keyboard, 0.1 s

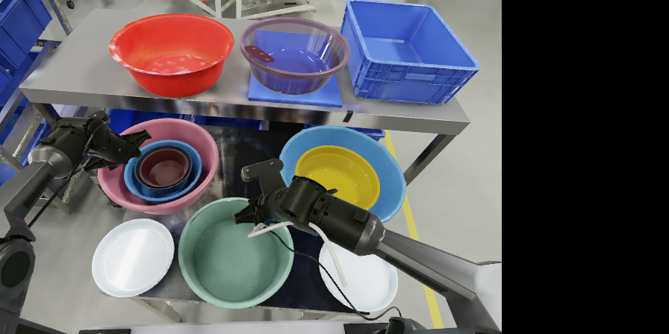R 55 520 276, -15 89 44, -94 1 -35, 29. L -293 546 430, -2 88 47, -83 25 -49, 25. Camera 701, 4 80 60, 100 -4 0

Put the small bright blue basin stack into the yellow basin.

R> d10 f3 w17 i2 l3
